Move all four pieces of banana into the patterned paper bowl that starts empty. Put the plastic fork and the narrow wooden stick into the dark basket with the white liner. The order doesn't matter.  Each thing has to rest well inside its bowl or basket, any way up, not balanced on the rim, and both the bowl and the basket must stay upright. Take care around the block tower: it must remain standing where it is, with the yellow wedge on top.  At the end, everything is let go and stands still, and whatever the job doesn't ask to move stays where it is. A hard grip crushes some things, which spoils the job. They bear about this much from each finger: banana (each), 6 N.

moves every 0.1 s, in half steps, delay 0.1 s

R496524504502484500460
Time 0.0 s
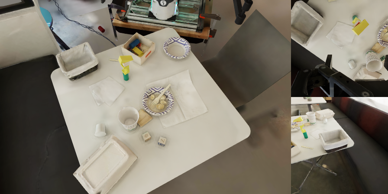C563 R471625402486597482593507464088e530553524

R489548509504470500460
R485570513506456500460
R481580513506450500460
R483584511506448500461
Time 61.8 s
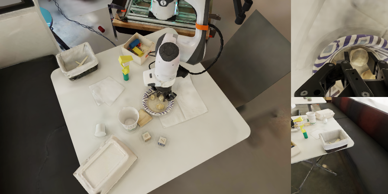C563 R519719359500600501577500436036e537579447

hold
hold
hold
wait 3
R500500502500502500483
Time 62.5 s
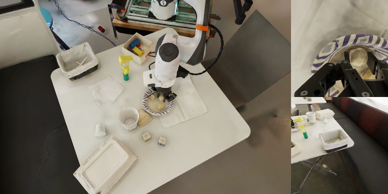C563 R519720358501600500577500436036e537579447

R500500502500502500483
R500500502500502500485
R500500502500502500495
hold
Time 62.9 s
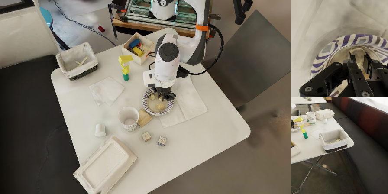C563 R519720358501600500577500436018e537579447

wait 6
R498478502
R498456502
R498422502
R500394504
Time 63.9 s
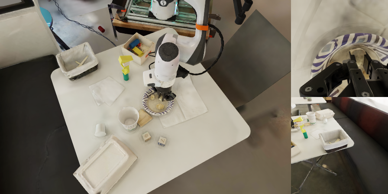C563 R519718357501600499576499435019e537578448

R501408510
R503432516506496502500
R500464522506496504500
R498484524506496504500
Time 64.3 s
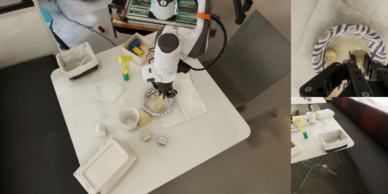C563 R520707356503600498576496435019e536574452

R496492524506498506500
R496492522506498506500
R499490518506498504500
R501488512
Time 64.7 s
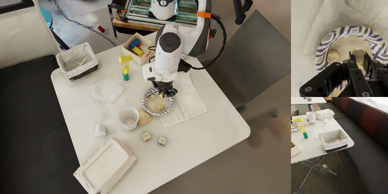C563 R519707358500600500576500436019e536573453

R500490506
R498492504
hold
hold
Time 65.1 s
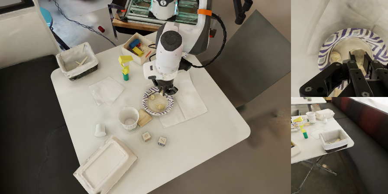C563 R519706359500600501577500436019e536572454

hold
R500504498
R500504496
R500502496
R500502496
R500502496
R500502496
R500502496
R510502525
R520502554500502500500
R524502562
R528496576496504500500
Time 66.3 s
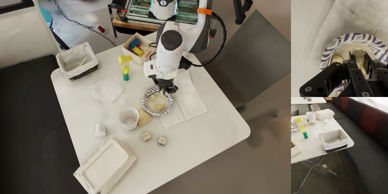C563 R521707363500600503576502436019e537571456

R532490587494506500500
R531486597494506500500
R524484582496506500500
R524484584496506500500
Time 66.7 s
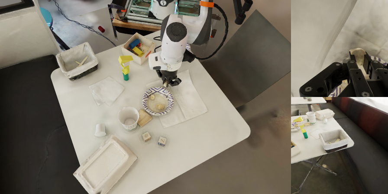C563 R525708373500600503575502434019e537567461

R524484586494506500500
R527486592494506500500
R522488578494504500500
R524486580494504498500
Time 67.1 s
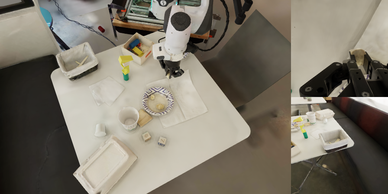C563 R530707387499600503573502432019e536562469

R524486582494506498500
R525486590494506500500
R523486574494506500500
R526484578494506498500
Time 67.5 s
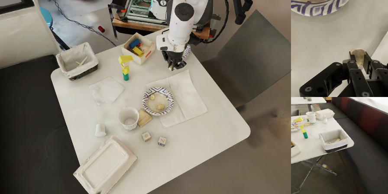C563 R533707397499600503572503431019e534558475

R528484580494506498500
R530486588494506498500
R525486572492506495500
R527486574492506495500
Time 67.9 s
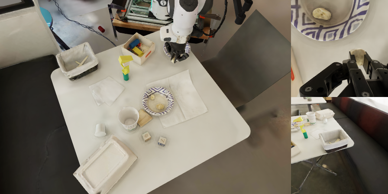C563 R537707410498600503571504429019e531555484

R528486578492506495500
R534486587494506496500
R531486570494506496500
R533490571494506496500
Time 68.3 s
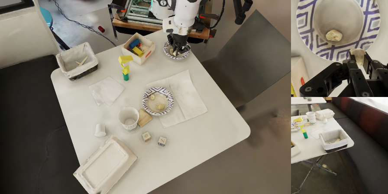C563 R540707422498600504569504428019e527553491

R533498573492506495500
R532504579492506495500
R525504566494506496500
R519514547494506496500
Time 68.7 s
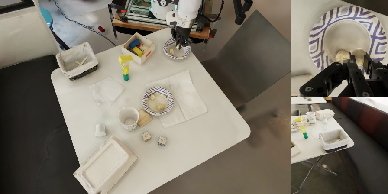C563 R545708432498600503568503427019e525552496

R510524527494506496500
R507530517494504498500
R505534512496504498500
R505534508
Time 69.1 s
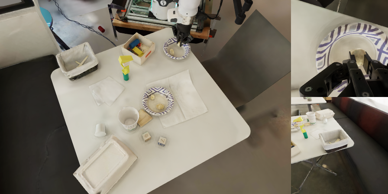C563 R546712438500600502567501426019e526552496

R504528502
R506526498
R506524494
R504524494
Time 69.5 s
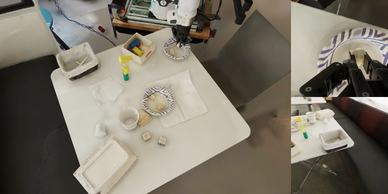C563 R547715439500600502566502425019e529553492

R503524492
R501524492
R501518490
R501512488
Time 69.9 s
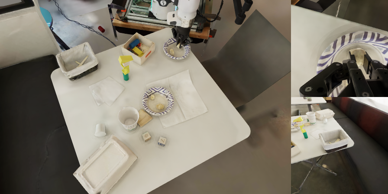C563 R547718440500600502566501425019e532554489

R499506486496500500511
R499504484496500500511
R501502484496500500509
R501502484
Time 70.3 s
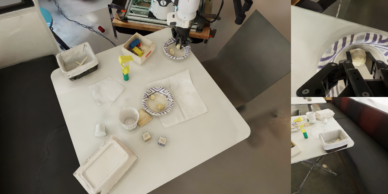C563 R547718440500600502566501425029e533554487

R499502488
R499502492
R498502496
hold
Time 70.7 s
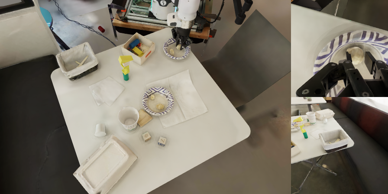C563 R547719439500600501566500425030e534554486

hold
hold
hold
hold
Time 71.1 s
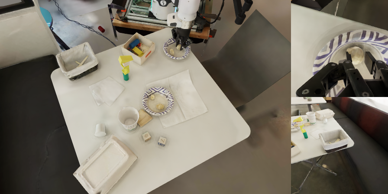C563 R547719439500600501566500425030e534555486

hold
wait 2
R497464492
R495432486500496500500
R487422461500490500518
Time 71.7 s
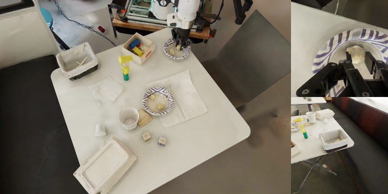C563 R547718438500600501567501426030e533554487

R480420440498484498519
R469430426498478498516
R470454446500480500507
R466472441502478502500
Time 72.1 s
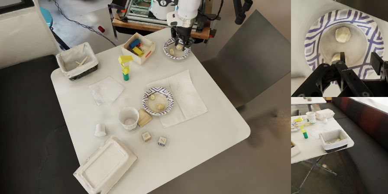C563 R545708429501600499573498431049e526552495

R465486435504476502500
R462492421504474502500
R469500434506480504500
R471506430506478504500
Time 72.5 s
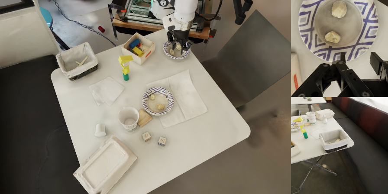C563 R541705419502600498580497440048e525552494

R471508426506476504500
R468506415506474504500
R473506430506478504500
R471506428506478504500
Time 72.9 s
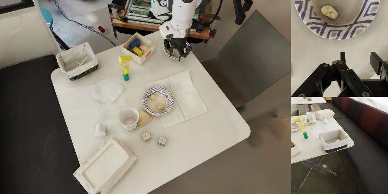C563 R537704408502600498587497450048e529554487

R470508424506476502500
R464506415506474502500
R467506429506480502500
R467508427506480502500
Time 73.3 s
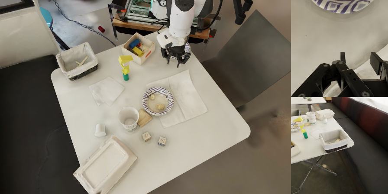C563 R533704396501600498592498462048e533556480

R472508424506478502500
R470508414506474500500
R475508430506480500500
R475510426506478500500
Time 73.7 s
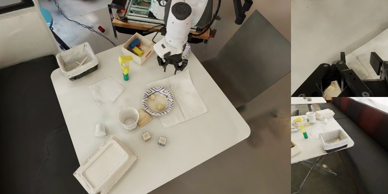C563 R528703383500600498597500474048e536560472

R474510422506476500500
R472508414506474498500
R477510428506480498500
R475510426506480498500
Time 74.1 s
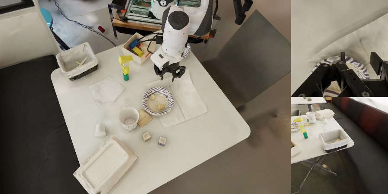C563 R525703374499600498599500485048e536564466

R476512422506478498500
R474510414506476498500
R477512426506480498500
R479512432506482496500
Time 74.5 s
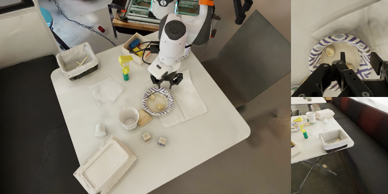C563 R520702361498600498600502498048e536569458

R482514443506484496500
R486512449506486496500
R487510455504490496500
R491510463504492496500
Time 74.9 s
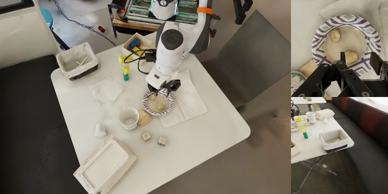C563 R518703354498600499600502506048e535573453

R492510469504494496500
R494510475504494496500
R494508477504494496500
R493508479504496496500
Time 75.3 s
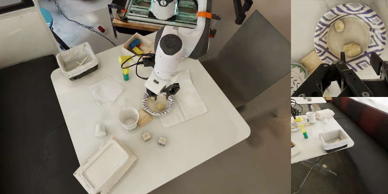C563 R517703349498600498599502511048e535575450

R493508481504496496500
R495508486506498496500
R497510492506498496500
R496510496504500496500
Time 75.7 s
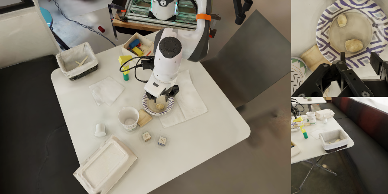C563 R516703347498600499599502513048e535577449

R498510500504500496500
R498508502504502496500
R498508502504502496500
R498506500
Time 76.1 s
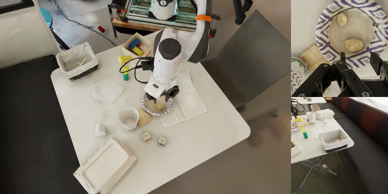C563 R516703347499600499599501513048e534577448

R498504500
hold
hold
hold
